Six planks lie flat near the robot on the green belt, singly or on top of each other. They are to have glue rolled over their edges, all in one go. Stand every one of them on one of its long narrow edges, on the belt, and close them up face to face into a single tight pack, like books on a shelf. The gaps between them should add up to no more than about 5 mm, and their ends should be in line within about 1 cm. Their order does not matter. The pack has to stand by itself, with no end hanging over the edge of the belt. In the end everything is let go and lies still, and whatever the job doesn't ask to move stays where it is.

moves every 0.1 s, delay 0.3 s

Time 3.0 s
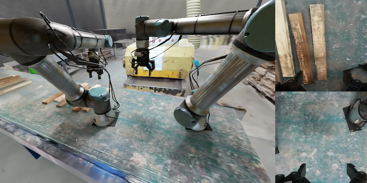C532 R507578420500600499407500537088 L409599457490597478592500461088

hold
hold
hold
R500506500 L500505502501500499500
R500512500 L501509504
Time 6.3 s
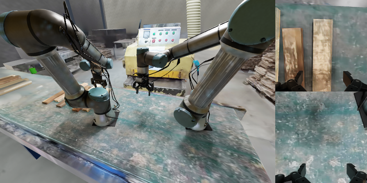C532 R507615420500600499407500537088 L410631469500600500594500467081

L500534500
L500526500
L500517500
L500510500
L500505500
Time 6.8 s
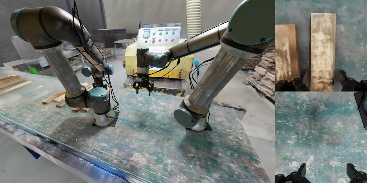C532 R507615420500600499407500537088 L411642469500600500594500466073

L500503500
hold
hold
hold
hold
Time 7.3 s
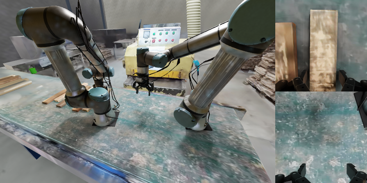C532 R507615420500600499407500537088 L411645469500600500594500466073

hold
R500500500500500500462 L500499500500500500460
R500500500500500500462 L500499500500500500460
R500500500500500500462 L500499500500500500460
hold
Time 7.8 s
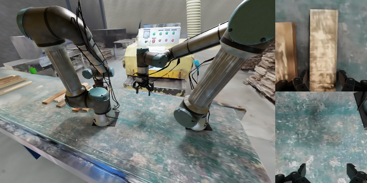C532 R507615420500600499407500537088 L411646469500600500594500467073

R500500500500500500479 L500492500500500500460
R500500500500500500494 L500486500500500500460
L500500500500500500460
L500500500500500500460
L500503500500500500460
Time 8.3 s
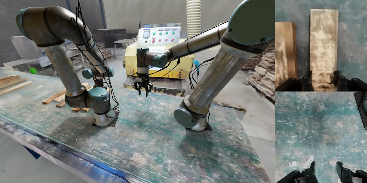C532 R507615420500600499407500537050 L410645469500600500594500467049

L500503500
L500503499
hold
hold
hold
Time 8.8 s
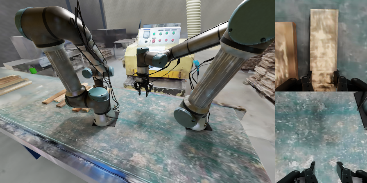C532 R507615420500600499407500537050 L410645469500600500594500467049

hold
hold
hold
hold
hold
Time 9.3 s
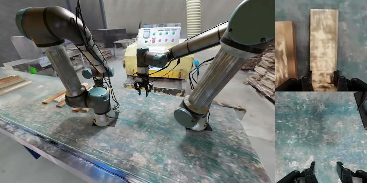C532 R507615420500600499407500537050 L410645469500600499594500467049

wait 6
L500492500
L500486501
L507470503499500498490
L514457506498501495490
R497498504501500502500 L534450512496501488490
R493495508502500504500 L552447518493502481490
R483489519504501510500 L571446523490503474490
R474483529506501515500 L584447527488504470490
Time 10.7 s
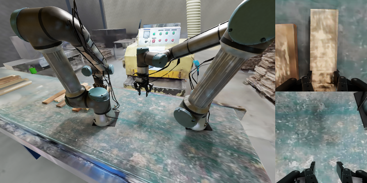C532 R507615420500600499407500537050 L412639469501600498594498467049

R461473544509502522500 L591448529487504467490
R450466556512502528500 L594449531487504466490
R441459567515502533500 L591452530487504467490
R435454574516502537500 L586454529488503469490
R435454575517502537500 L577459526489503472490
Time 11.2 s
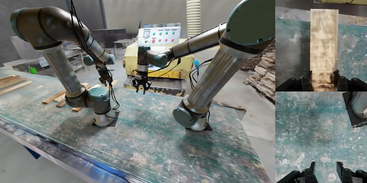C532 R500611428486599505409485538050 L435623477530594486588467465049

R436454573516502537500 L568464523491502475490
R439463567515502533500 L557470519492502479490
R442472562513502529500 L547475516493502483490
R445493552510502522500 L535481513495502487490
R447510543507501516500 L526486510496501491490
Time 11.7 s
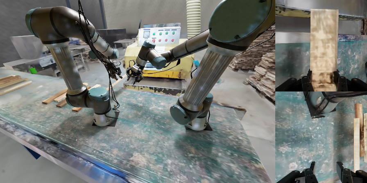C532 R482599447454586520421450535050 L457611484554581476574441468049

R453522533504501510500 L516491507498501494490
R458529524502500505500 L510495504499500497490
R468527517 L505497502
R476523512 L503499501
R485516507
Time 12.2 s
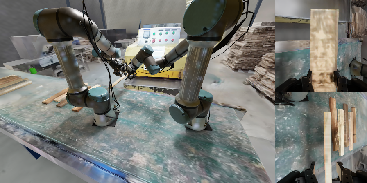C532 R464598463436572529435430530050 L468605487564571471565430471049

R491510504
R495505502
R497502501
hold
hold
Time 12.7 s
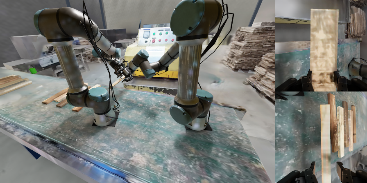C532 R459603466436571529435430530050 L469605488564571471565430471049

hold
hold
hold
R501500500500500500460
R501501500500500500460
R501501500500500500460
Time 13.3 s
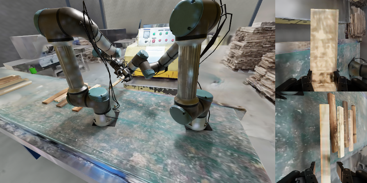C532 R458603466436571529435430530050 L469605488564571471565430471049

hold
R501501500500500500466
R501500500500500500482
R500500500500500500482
R500500500500500500482
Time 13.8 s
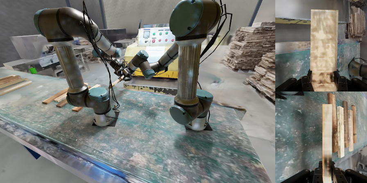C532 R458604466436571529435430530018 L469605488564571471565430471049

L499500500500500500530
R500500500 L499500500500500500530
R505504498 L495495502500500500530
R510508496 L491490504500500500530
R525511490498500496490 L477484507501500501529
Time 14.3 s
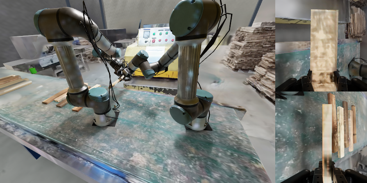C532 R458604466436571529435429529018 L469605488564571471565430471049

R538512483497499493490 L464478509502500503515
R558513473494499487490 L446488502504498509500
R574514465493498482490 L432500495506497514500
R584514455491498479490 L419516486508496520500
R589514447490498476490 L409528479509495524500
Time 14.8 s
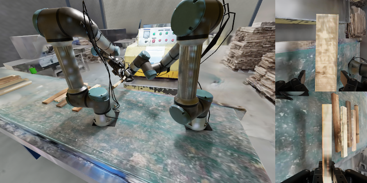C532 R464606464438573528434432530018 L464602489563572471565430471079

R590514439490498476490 L403537474510495527500
R589514433490498475490 L400541472510494529500
R585513427490498475490 L398542471511494530500
R582513423490498475490 L398543471511494530500
R577513419490498476490 L402541472510494528500
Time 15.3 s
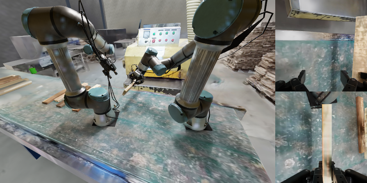C532 R491611449457588519419453535018 L437608484546587481581450468079

R573512415490497477490 L407539473510494527500
R566511416490497479490 L417534475509495524500
R560510417491498480490 L425531478508496522500
R552514424492498482490 L438525481507496518500
R546517430493498484490 L448521485506497515500
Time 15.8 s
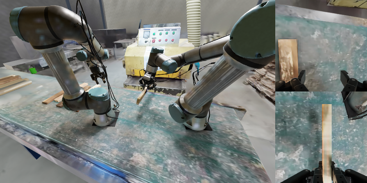C532 R512614428478597510410476537018 L410620476522597491592477469079

R535530446495499487490 L461516488504498511500
R526542460497499491490 L471511492503498508500
R516549475498499494490 L482507495502499505500
R509552486499499497490 L489504497501499503500
R504548492 L494503498
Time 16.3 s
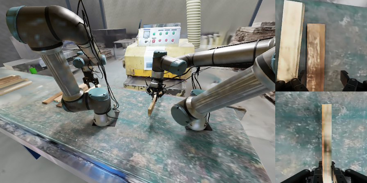C532 R528620405497600501407497537018 L391628471503600499596497472079

R502543496 L497501499
R501533498
R500524499
R500515499
R500509499
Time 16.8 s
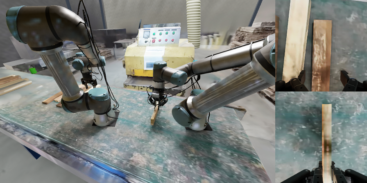C532 R530634401500600500407500536018 L389629470500600500596499473079

R500504499
R500502500
hold
hold
hold
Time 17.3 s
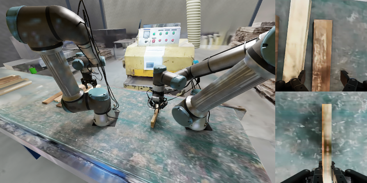C532 R530638401500600500407500536018 L389629470500600500596500473079

R499500500500500500514 L500507500
R499499500500500500506 L500515501500501500500
R499495500500500500506 L500528501
R499490500500500500506 L499540501500503500500
R500478500 L499543501
R500467500 L499543500
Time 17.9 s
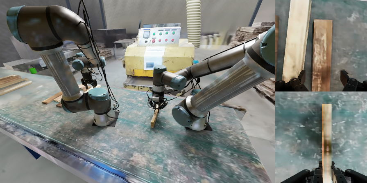C532 R530639401500600500407500536025 L389631470500600500596500473079

R500465500 L500535500
R500467500 L500527500
R500476500 L500517500
R500484500 L500510500
R500491500 L500506500
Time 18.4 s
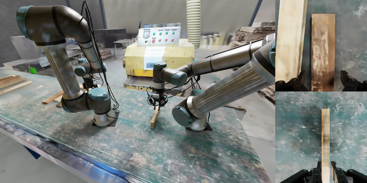C532 R530632401500600500407500536024 L388642470500600500596500471079

R500495500 L500503500
R500497500
hold
hold
hold
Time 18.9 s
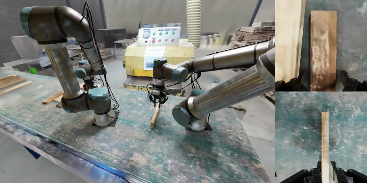C532 R530627401500600500407500536024 L388645470500600500596500470079

hold
hold
hold
R500501500500500500526 L500499499500500500460
R500501500500500500526 L500499499500500500460
R500501500500500500526 L500498500500500500460
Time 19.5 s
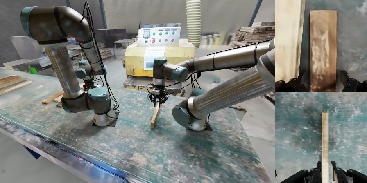C532 R530627401500600500407500536024 L388645470500600500595500470079

R500501500500500500525 L500498500
R500501500500500500510 L500492500500500500460
L500486500500500500460
R496498503501500501500 L508471503500500498460
R492495508501501502500 L516458505499500496460
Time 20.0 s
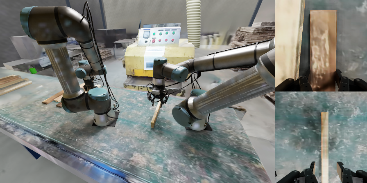C532 R530627401500600500407500536050 L388645470500600500595500470049

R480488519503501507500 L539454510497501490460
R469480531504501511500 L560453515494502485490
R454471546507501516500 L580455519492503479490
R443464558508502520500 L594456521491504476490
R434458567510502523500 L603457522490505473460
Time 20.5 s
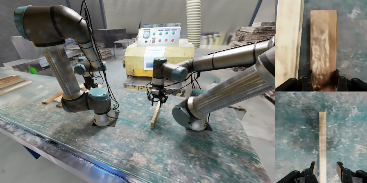C532 R527626404497600501407496536050 L394635471505600498595494470049

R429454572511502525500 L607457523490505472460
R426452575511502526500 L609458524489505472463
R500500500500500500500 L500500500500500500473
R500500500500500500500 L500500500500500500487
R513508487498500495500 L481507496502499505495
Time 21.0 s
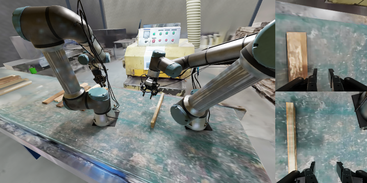C532 R509615422475596511411473537050 L423622478531594488588467467013

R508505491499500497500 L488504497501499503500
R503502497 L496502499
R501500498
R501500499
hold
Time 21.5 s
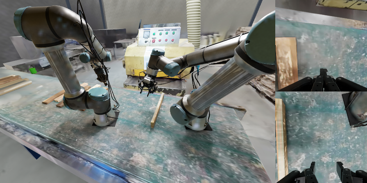C532 R509615422475596511411473537050 L423622478531594487588467467001

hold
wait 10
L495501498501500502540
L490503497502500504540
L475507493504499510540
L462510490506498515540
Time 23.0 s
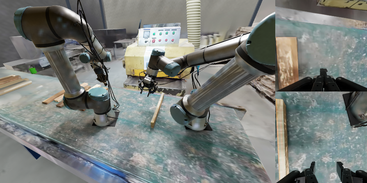C532 R509615422475596511411473537050 L423622478531594488589467468001

L452513488507497519540
L446515487508496522540
L449514487508496521540
L454513488507497519539
L464510491506497514536
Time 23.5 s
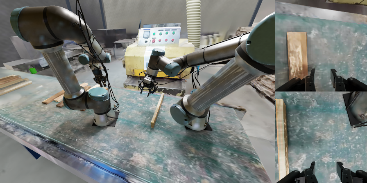C532 R509615422475596511411473537050 L413625475518598493593480468041

L473507493505498511525
L483504496503499507511
L490502498502499504500
L494501499
L497500500
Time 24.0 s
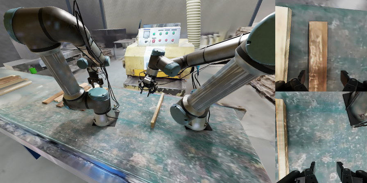C532 R509615422475596511411473537050 L402629472503600499595497470080

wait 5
L500507500
L500514500
L500528500500501500500
L499540500
L499543500500502500500
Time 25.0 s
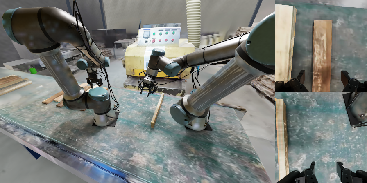C532 R509615422475596511411473537050 L400630472500600500595500470081

L500543500
L500535499
L500527499
L500518499
L500511500
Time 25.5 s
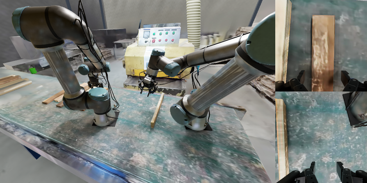C532 R509615422475596511411473537050 L400641472500600501595500469081

L500506500
L500503500
hold
hold
hold
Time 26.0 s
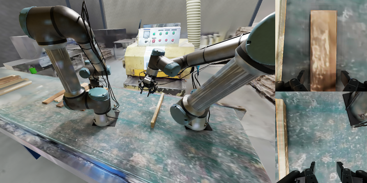C532 R509615422475596511411473537050 L400645472500600501595500469081

L500501500499500500460
L500501500499500500460
L500501500500500500460
hold
L500493501500500500460
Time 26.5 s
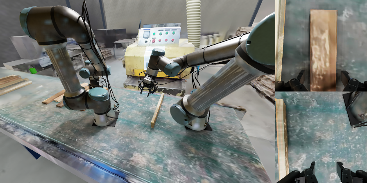C532 R509615422475596511411473537050 L400645472500600500595500469081

L500486501500500500460
L506472502500500498460
L512459503499501497460
L532453507497502491460
L549451511495502485490
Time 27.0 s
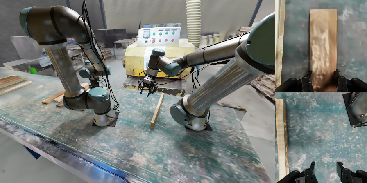C532 R509615422475596511411473537050 L400644472500600500595500469049

R496497504500500501500 L569452515492503479490
R492495508501500503500 L582453518490504475490
R481488519503500507500 L591454520489504472490
R471481530504500510500 L596454522489504471490
R457472544507501515500 L597455522488504470490
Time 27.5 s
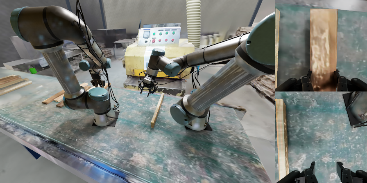C532 R509615422475596511411473537050 L410632474511599496594488467049

R446465556508501519500 L597456522489504470490
R437460564509502522500 L592459520489504472490
R432456570510502524500 L586461519490504474490
R430455571510502524500 L576466517491503477490
R431455571511502524500 L568469515492503479490
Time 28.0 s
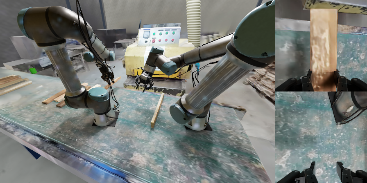C532 R498608433462591516416458535050 L441617481542589482582454467049

R433465566510502521500 L556474513493503483490
R435474561509501519500 L547478511494502485490
R440495551506501514500 L535484508496502489490
R443513541504500510500 L526488506497501492490
R451524530502500506500 L517492503498501495490
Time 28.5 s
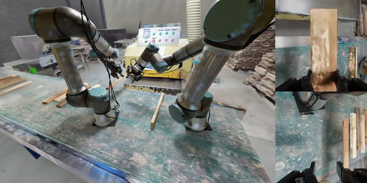C532 R479596452444579525428438532050 L461609486558577474570436469049

R458530523501500503500 L510495502499500497490
R469526516 L506497501
R477522511 L503498500
R485514507 L502499500
R491509504
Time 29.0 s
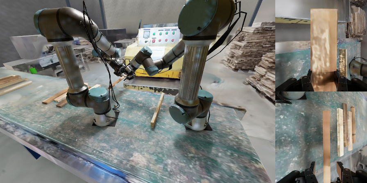C532 R462600465436571529435430530050 L468605487564571471564430470049

R495505502
R497502501
hold
hold
hold
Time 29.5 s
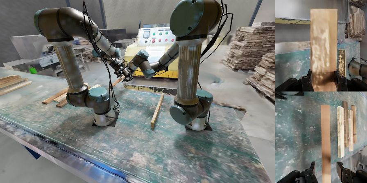C532 R459603466436571529435430530050 L469605488564571471564429470049

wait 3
R501501500500500500460
R501501500500500500460
R501501500500500500460
hold
R501501499500500500466
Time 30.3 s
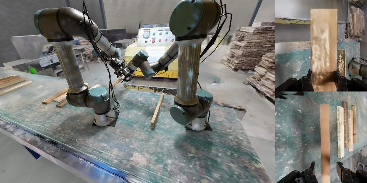C532 R458603467436571529435430530050 L469605487565571471564429470049

R500501500500500500482
R500501500500500500482
R500501500500500500482
L500500501500500500532
L500499501500500500532
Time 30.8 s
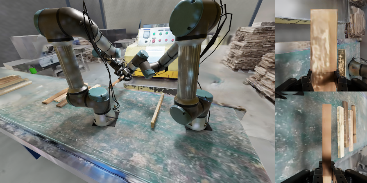C532 R458604466436571529435430529018 L469605487564571471564429470049

R505504498 L496495502500500500532
R510508496 L492491504500500500532
R527512489498500495490 L478483508501500501531
R541512482496499491490 L465478511501500503516
R561513471494498485490 L445487511503500508500
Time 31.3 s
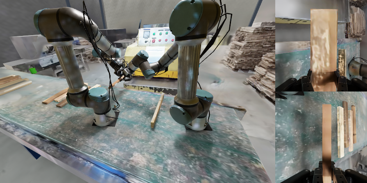C532 R459605466436571529435430530018 L468605488564571471564429470065

R576513461491498479490 L429498509505499512500
R585514450490498475490 L415512506507499517500
R590514440489498473490 L405523503509499521500
R588514431489498472490 L399530501510499523500
R586514424489497472490 L396534500511499524500
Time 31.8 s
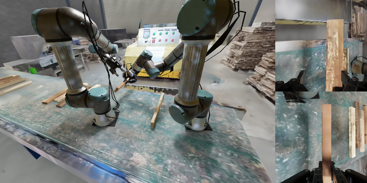C532 R472608460444579525428439532018 L457601490561575472568433469081

R581513418489497473490 L394537499511498525500
R576512413489497473490 L393538498511498525500
R568511412489497475490 L394538498510498525500
R562511412490498477490 L394537498510498525500
R553513418491498479490 L399536498510498524500
